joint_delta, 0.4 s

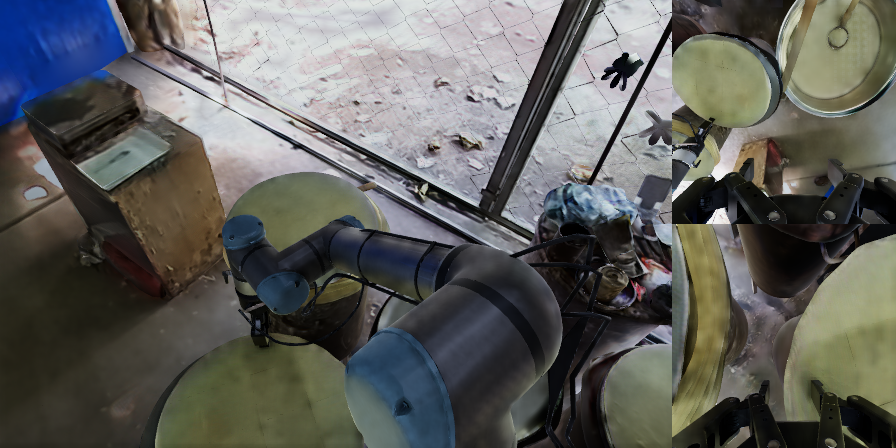R joints 92 -57 92 -119 -86 -57, 613 -66 17, -12 7 -99, -85 52 14, 53. L joints 71 -125 111 -104 -81 -16, 386 294 426, 49 0 -87, 1 100 1, 88. Camera 160 58 895, 54 -38 -75, -58 -82 0

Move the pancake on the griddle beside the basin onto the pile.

R499498499502500499499 L500500500500500500501
